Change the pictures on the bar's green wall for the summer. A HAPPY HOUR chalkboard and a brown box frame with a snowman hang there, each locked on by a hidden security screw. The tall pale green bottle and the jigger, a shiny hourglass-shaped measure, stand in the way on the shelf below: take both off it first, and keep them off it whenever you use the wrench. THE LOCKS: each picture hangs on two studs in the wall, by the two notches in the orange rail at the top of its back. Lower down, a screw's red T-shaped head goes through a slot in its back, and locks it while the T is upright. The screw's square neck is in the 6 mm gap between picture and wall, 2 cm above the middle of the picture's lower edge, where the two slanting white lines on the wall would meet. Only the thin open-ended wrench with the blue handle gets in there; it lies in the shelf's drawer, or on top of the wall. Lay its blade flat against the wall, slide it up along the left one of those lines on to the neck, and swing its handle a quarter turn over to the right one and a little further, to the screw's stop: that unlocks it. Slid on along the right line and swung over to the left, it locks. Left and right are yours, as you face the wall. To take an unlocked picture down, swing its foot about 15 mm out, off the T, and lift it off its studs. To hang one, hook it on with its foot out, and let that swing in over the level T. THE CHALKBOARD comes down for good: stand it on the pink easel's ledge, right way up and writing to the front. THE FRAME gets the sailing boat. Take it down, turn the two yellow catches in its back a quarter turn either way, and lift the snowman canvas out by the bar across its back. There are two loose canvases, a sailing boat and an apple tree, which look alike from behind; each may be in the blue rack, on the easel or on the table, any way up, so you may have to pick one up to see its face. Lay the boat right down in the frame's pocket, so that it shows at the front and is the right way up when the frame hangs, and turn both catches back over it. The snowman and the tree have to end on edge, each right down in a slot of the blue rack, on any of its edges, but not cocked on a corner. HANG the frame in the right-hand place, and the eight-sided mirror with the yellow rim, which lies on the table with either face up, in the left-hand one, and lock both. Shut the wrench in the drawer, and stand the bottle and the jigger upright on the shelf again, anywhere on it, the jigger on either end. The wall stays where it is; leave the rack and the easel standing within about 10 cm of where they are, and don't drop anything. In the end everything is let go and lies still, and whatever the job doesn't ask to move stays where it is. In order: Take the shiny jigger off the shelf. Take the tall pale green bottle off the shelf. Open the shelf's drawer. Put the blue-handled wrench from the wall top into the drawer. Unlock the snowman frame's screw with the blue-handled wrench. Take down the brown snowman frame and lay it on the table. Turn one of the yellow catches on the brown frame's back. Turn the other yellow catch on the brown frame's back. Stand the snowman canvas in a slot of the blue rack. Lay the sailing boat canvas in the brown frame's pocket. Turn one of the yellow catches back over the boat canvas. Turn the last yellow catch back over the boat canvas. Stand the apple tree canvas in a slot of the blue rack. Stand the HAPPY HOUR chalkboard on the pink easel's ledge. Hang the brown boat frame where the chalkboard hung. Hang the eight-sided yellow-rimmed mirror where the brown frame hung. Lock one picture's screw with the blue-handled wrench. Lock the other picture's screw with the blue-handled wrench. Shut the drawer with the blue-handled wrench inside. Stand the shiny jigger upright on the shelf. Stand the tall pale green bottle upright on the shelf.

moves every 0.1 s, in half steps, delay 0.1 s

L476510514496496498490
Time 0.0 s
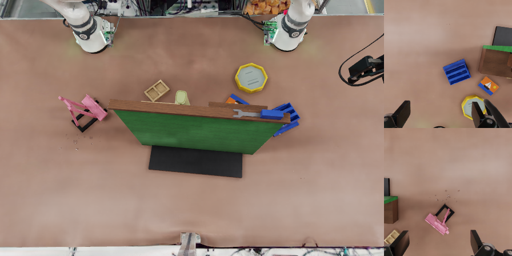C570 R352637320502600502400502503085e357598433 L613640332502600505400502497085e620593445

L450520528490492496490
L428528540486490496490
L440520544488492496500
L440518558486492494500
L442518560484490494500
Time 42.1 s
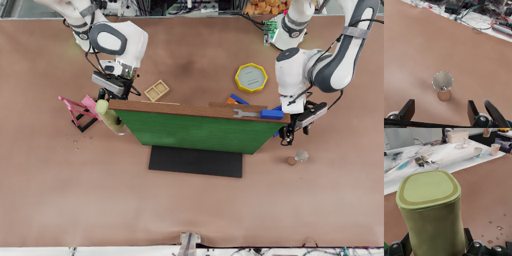C570 R413704330460559429413500549068e372595445 L598719315533577445414500449075e618598434

R428510468
R436512472
R434532470
R434548468498500498490
R448550478
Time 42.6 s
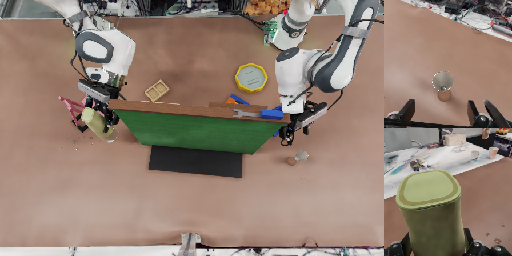C570 R401705322460557429413499549068e370595442 L598719315533577445414500449075e618598434

R464564486
R480570492
R492574496
R496574498
R496562496
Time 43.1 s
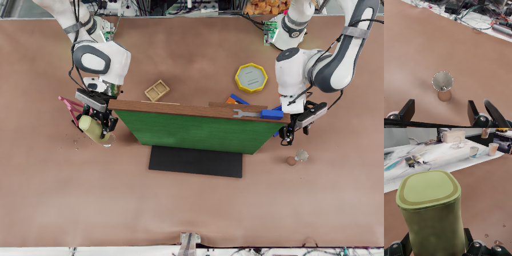C570 R396715320460558429413499549068e370598436 L598719315533577445414500449075e618598434

R496548496
R496536496
R496530498
R496526498
R496522500
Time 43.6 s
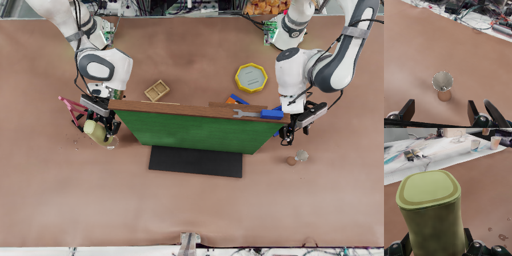C570 R397724320460559430413499549068e370601430 L598719315533577445414500449075e618598434

R496520500
R496518500
R496516502
R496514502
R496514502
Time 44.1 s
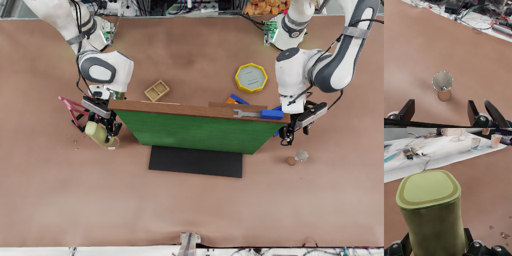C570 R396727319460559430413499549068e371602428 L598719315533577445414500449075e618598434

R496512502
R496510502
R496508502
R496506502
R496504502
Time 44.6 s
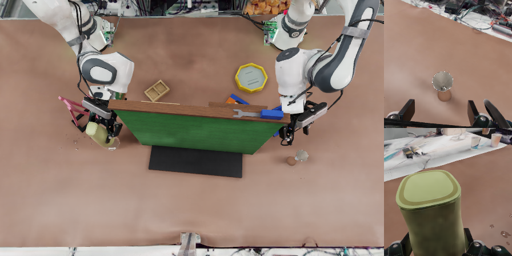C570 R396728319460559430413499549068e371603427 L598719315533577445414500449075e618598434

R496504502496502498517
R496502504498502500517
R496502506500500500517
R498504506500500500514
R498506508
